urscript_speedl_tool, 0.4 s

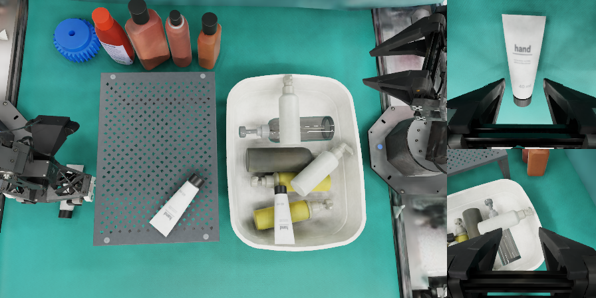R 252 416 207, -68 68 26, 35 -1 94, 45. L -297 661 18, -4 97 -23, 100 3 -4, 45. Camera 691, 5 98 18, 100 -5 0

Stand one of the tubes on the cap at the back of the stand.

speedl(in_tool([0.000, 0.000, 0.000, 0.00, 0.00, 0.00]), a=5) # right
rq_move(78) # right
speedl(in_tool([0.001, 0.000, 0.024, 0.00, 0.00, 0.00]), a=5) # left
rq_move(77) # left
